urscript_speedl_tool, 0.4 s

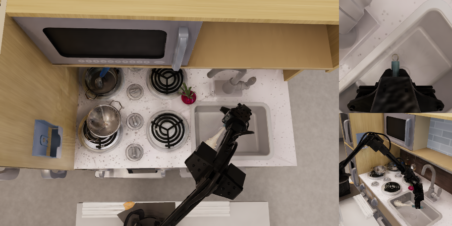R 260 852 173, 12 98 13, 75 -1 -66, 13. Camera 917, 7 97 22, 100 -7 0

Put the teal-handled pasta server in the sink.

speedl(in_tool([-0.019, -0.004, 0.059, 0.01, -0.02, -0.07]), a=5)
rq_move(255)
